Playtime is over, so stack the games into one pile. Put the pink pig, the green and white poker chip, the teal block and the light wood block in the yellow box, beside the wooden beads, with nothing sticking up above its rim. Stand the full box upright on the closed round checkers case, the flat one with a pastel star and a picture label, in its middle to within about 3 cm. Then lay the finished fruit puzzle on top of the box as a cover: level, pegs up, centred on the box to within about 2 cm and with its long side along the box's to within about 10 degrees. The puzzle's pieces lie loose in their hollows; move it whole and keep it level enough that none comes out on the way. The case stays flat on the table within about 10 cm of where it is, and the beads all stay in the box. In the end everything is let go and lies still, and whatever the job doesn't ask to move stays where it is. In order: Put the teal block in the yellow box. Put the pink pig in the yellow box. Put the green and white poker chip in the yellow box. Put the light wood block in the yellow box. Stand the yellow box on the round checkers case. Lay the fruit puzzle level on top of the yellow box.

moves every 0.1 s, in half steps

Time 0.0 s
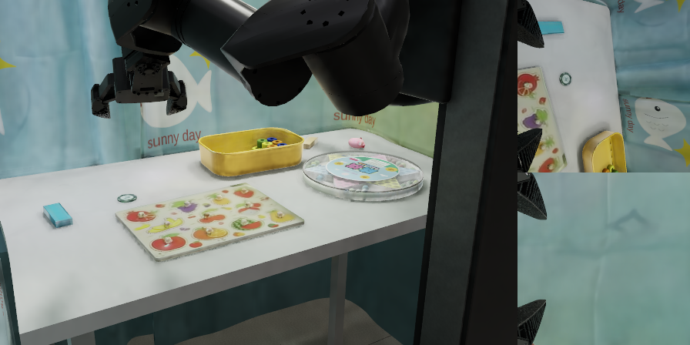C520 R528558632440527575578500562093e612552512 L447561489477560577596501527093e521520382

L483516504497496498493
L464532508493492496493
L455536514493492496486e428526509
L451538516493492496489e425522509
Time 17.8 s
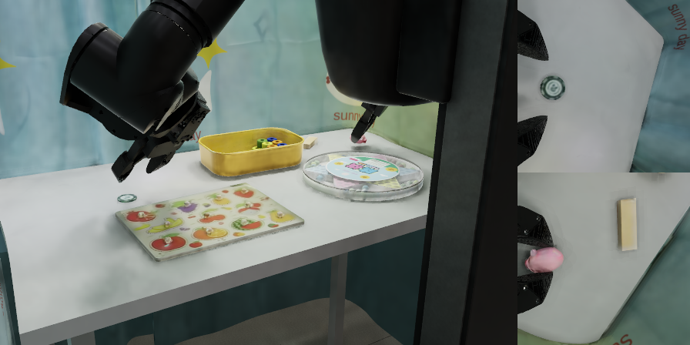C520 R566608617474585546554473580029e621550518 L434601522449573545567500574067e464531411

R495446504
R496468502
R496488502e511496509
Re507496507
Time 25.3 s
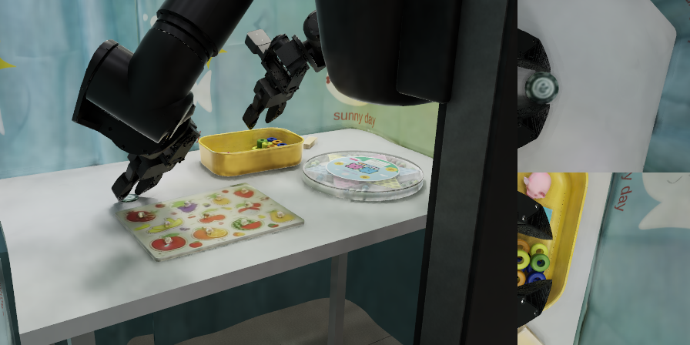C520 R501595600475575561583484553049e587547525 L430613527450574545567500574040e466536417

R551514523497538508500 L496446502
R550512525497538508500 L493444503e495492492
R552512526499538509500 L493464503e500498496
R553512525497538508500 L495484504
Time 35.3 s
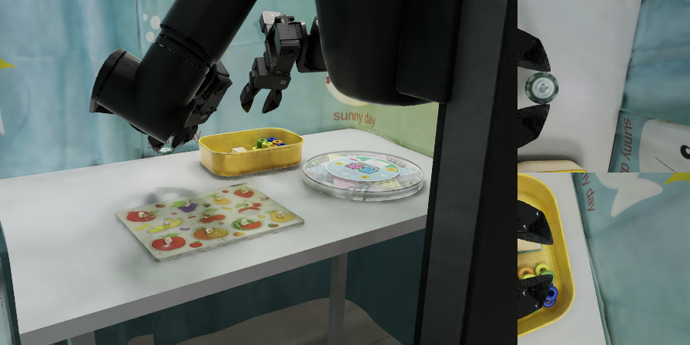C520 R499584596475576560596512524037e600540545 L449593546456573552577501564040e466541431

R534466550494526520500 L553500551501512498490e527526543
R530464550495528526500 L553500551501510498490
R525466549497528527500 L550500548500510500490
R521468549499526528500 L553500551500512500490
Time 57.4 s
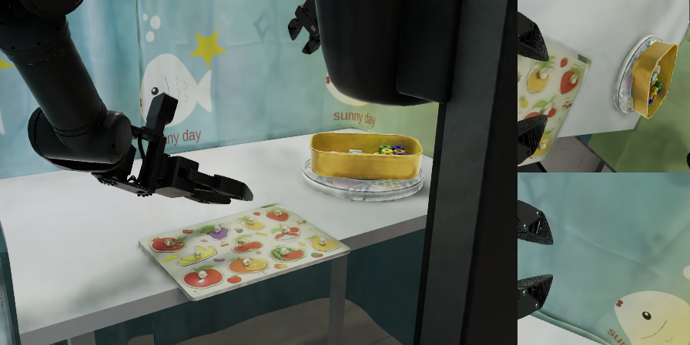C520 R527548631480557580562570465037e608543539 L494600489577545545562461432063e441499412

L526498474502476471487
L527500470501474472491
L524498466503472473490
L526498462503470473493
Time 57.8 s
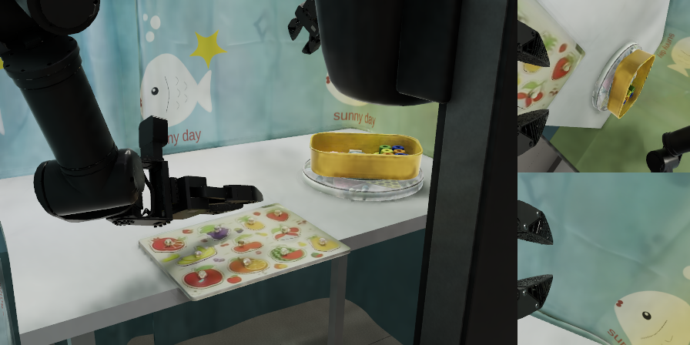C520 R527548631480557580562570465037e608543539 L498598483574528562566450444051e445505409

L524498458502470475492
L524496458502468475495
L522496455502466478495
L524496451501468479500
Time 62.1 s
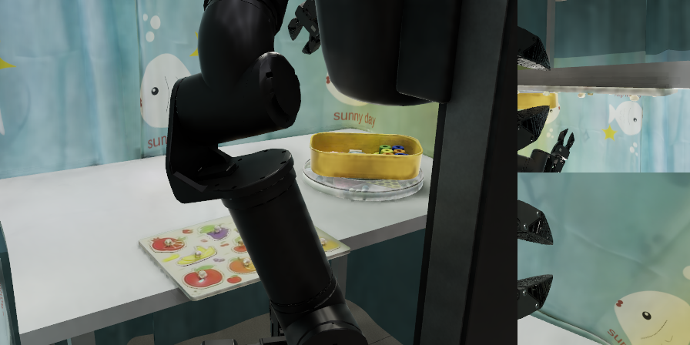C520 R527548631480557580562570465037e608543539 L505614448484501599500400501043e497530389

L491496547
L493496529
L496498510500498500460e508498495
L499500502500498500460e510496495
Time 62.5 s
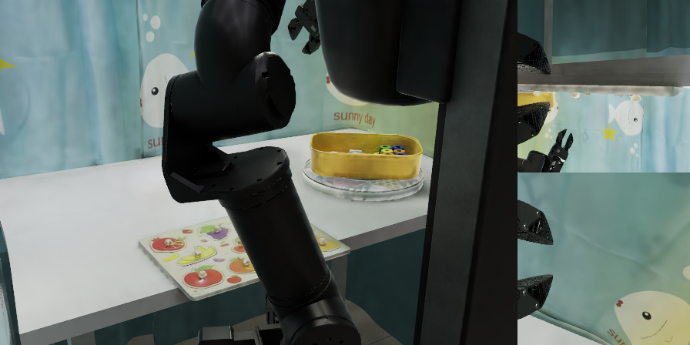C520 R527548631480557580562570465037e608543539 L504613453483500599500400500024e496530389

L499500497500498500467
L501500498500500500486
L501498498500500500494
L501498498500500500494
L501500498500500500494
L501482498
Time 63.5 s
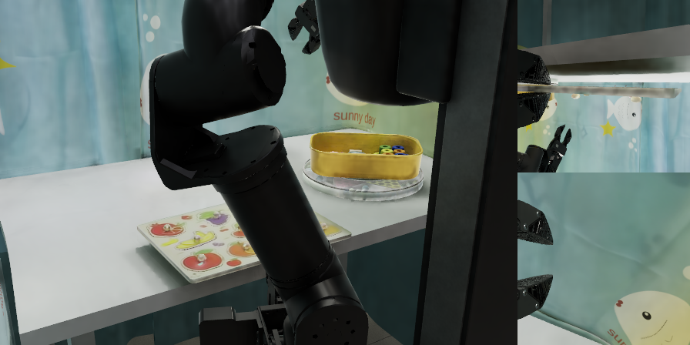C520 R527548631480557580562570465037e608543539 L504606453482501598500400501007e493523385

L500488500
hold
hold
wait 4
L513482518500504500494
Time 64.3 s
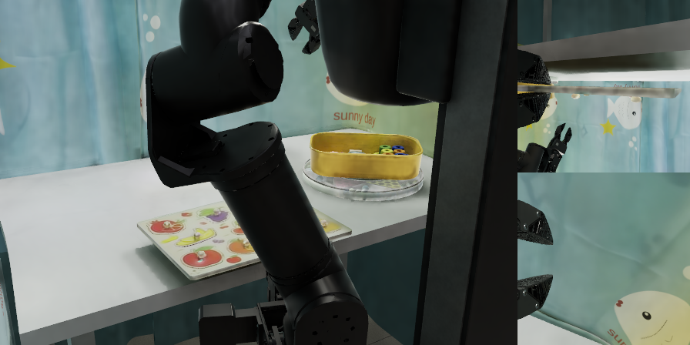C520 R527548631480557580562570465037e608543539 L504604454483501599500400501007e492522384

L523466534500506500494
L528454542501508498494
L531452544501508498494
L532454547501508498494
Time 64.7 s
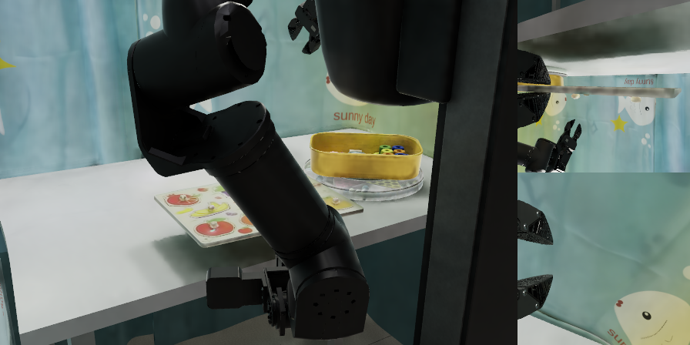C520 R527548631480557580562570465037e608543539 L510596462489501599501400501007e488518382

L535458549501510498494
L536464551501510498494
L537468554501510498494e497494498
L536474559501512498494e499500502
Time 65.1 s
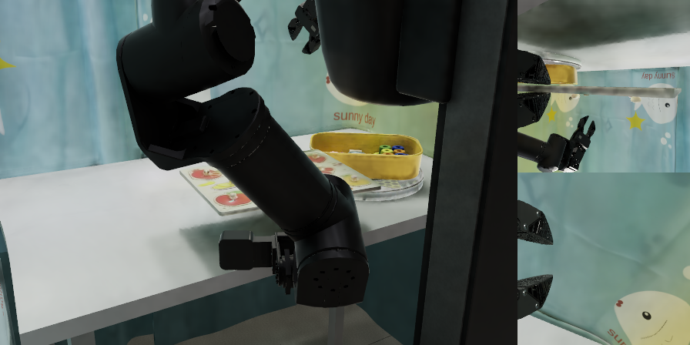C520 R527548631480557580562570465037e608543539 L517589473497501600500400501007e485517382

L533480559501512498494
L537486561503514499494
L538490563503514499494
L538494563500514500494
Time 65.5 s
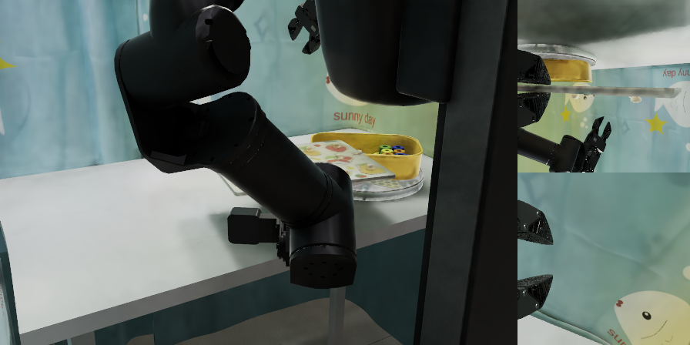C520 R527548631480557580562570465037e608543539 L525588485507501600500400501007e484519385

L540492564501514498494
L539492565503514499494
L539492565503514499494
L539492565503514499494e511526516
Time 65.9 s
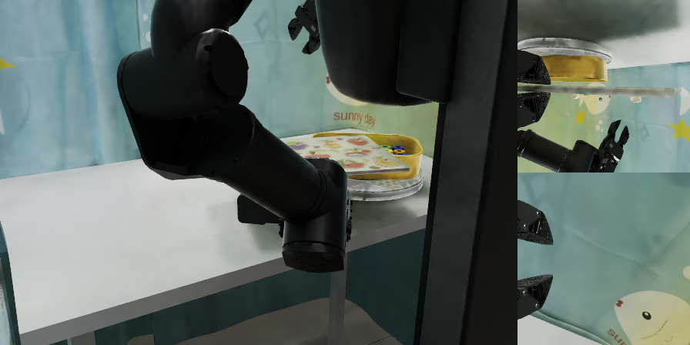C520 R527548631480557580562570465037e608543539 L533587497518501598501400501007e484525389

L540492564503516499494e513526518
L533494567501514498494
L532494568503512499494
L538492567503514499494
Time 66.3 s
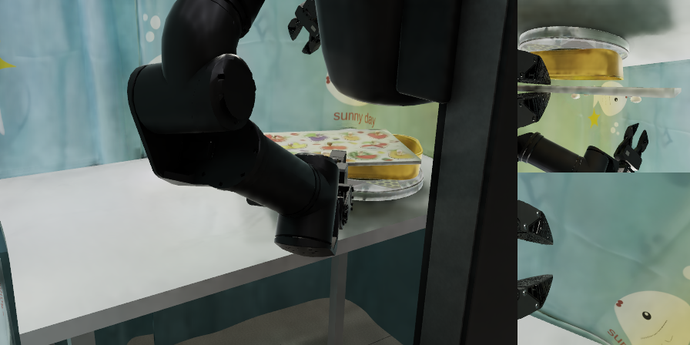C520 R527548631480557580562570465037e608543539 L541587510529501596500400501007e485531394

L540494564501516498494
L537494564503514499494
L539494565503514499494
L542496565503514499494
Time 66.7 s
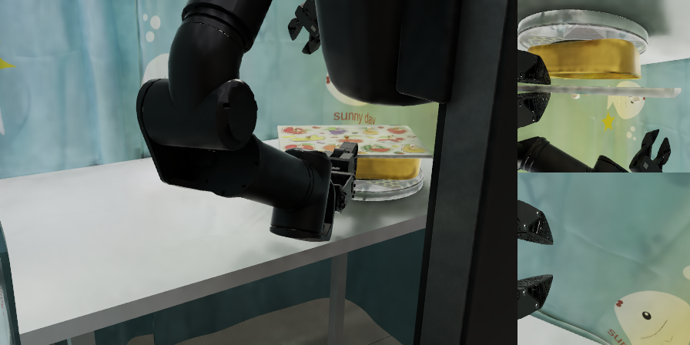C520 R527548631480557580562570465037e608543539 L549587522539501592500400501007e486537401

L537496561503514499494e517534540
L524496541500508500494e515520524
L513500535500506500494
L519504533501508498494
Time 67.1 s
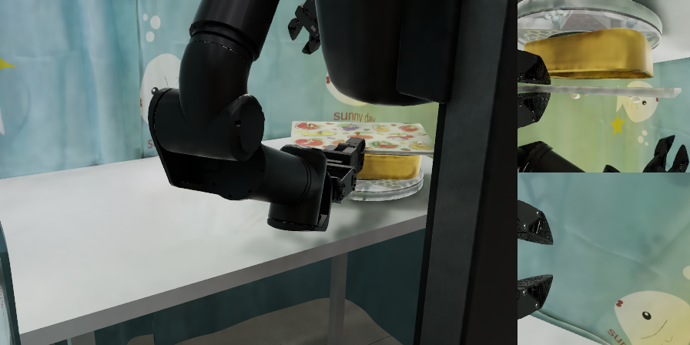C520 R527548631480557580562570465037e608543539 L554587530545501589500400501007e488542407

L521502535501506498494
L518502528500504500494
L511500516
L506506509
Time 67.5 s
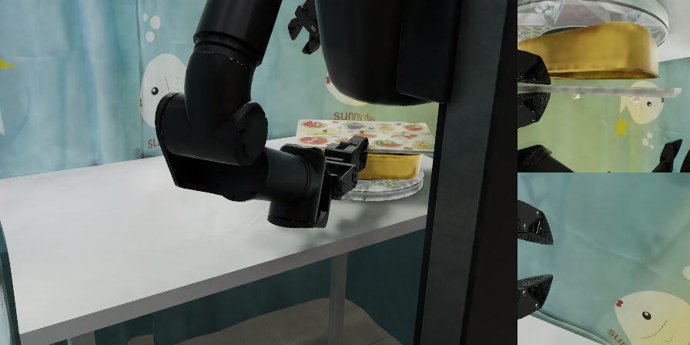C520 R527548631480557580562570465037e608543539 L557588534547501588501400501007e489544412

L506512506501502498494
L506510506
L505508508
L506506506
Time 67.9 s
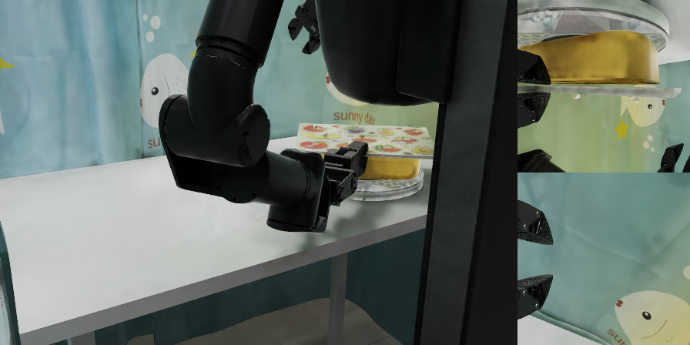C520 R527548631480557580562570465037e608543539 L557591535548501588501400500007e490545413

L507504504
L505506503
L504504505
L504500505
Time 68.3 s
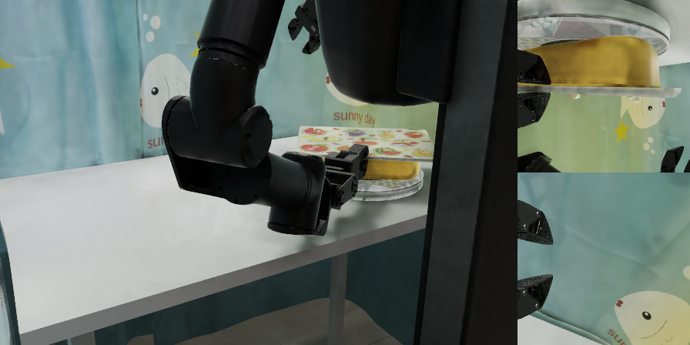C520 R527548631480557580562570465037e608543539 L557593535548501588501400500007e490546414

L505498503
L505498503
L503498502
hold
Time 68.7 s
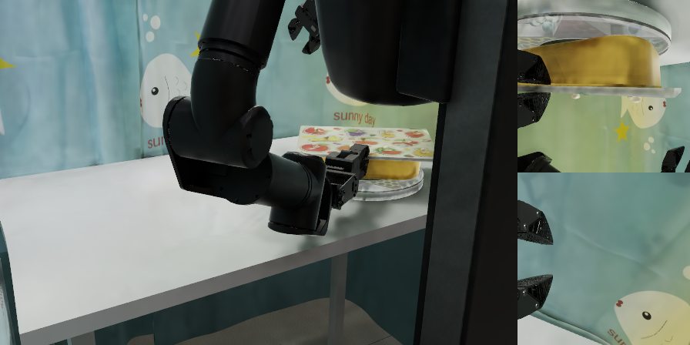C520 R527548631480557580562570465037e608543539 L558592535548500588500400500007e490546414

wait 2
L502498501500502500520
L500500500500502500520
L498502499500500500516
L499506497497500501507
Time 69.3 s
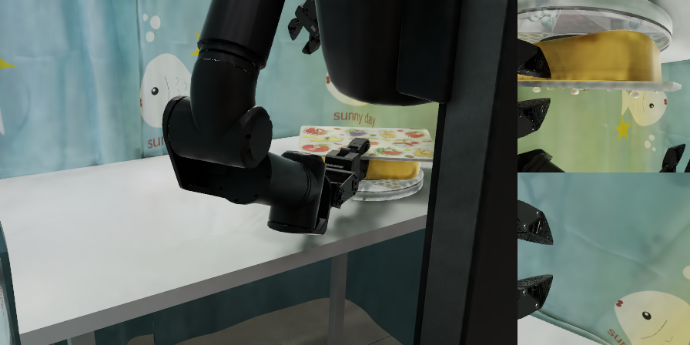C520 R527548631480557580562570465037e608543539 L558592536549499587500400500025e490546415

L499506497
hold
hold
hold
L489502481
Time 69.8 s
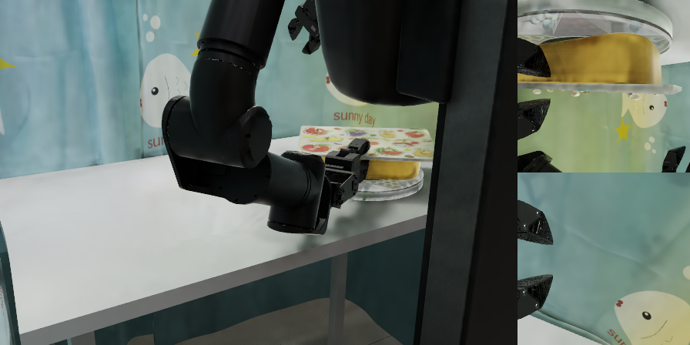C520 R527548631480557580562570465037e608543539 L558592535549500587500400500026e490546414

L479500463
L472502451
L470498450
L472480451
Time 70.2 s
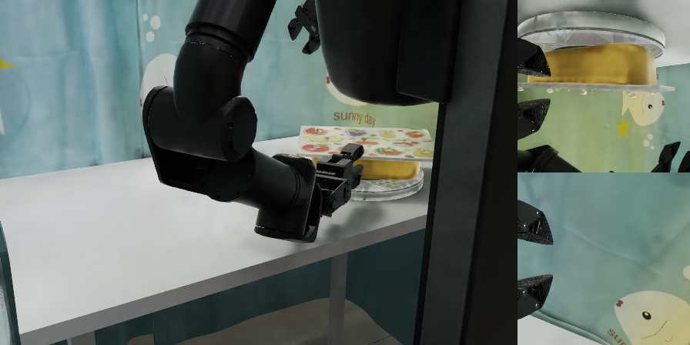C520 R527548631480557580562570465037e608543539 L552591526549500587500400501026e485541408

L474460455
L479452463
L482452469
L489470484e492478476
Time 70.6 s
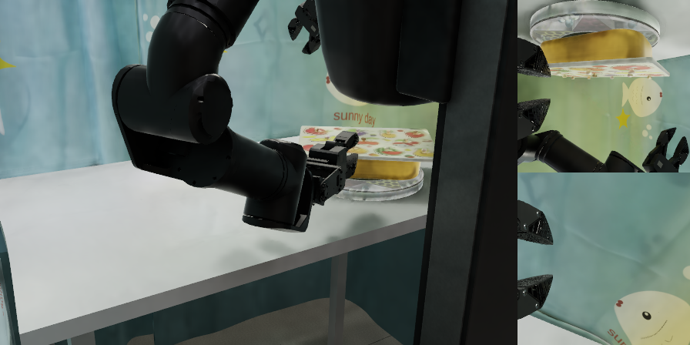C520 R527548631480557580562570465037e608543539 L548583518549500587500400501026e479534401

L496490495e505494489
hold
hold
hold
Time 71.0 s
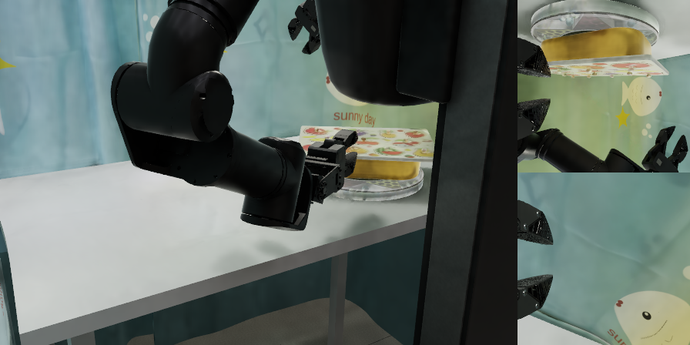C520 R527548631480557580562570465037e608543539 L548582518549501587500400501026e479533400

hold
hold
hold
hold
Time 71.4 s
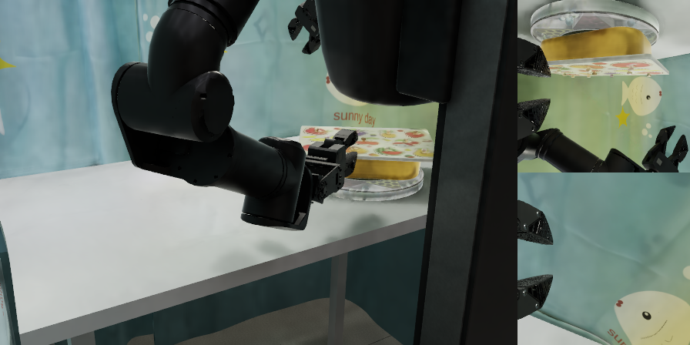C520 R527548631480557580562570465037e608543539 L548582518549500587500400501026e479533400

hold
hold
hold
hold
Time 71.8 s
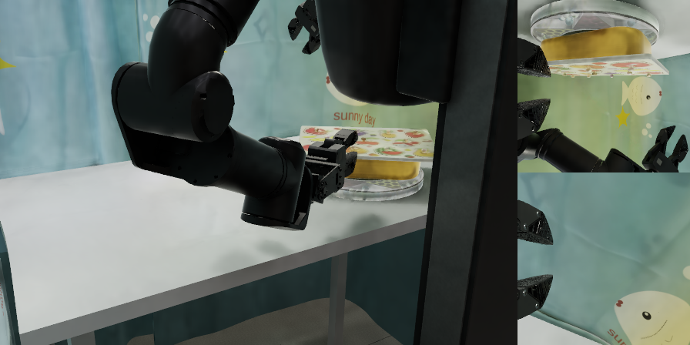C520 R527548631480557580562570465037e608543539 L548582518549500587500400501026e479533400

hold
hold
hold
hold
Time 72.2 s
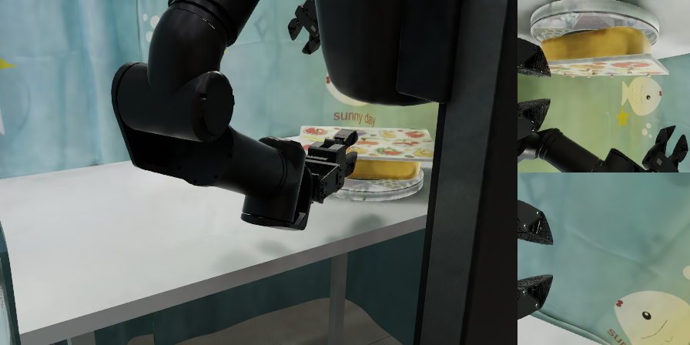C520 R527548631480557580562570465037e608543539 L548582518549500587500400501026e479533400

done
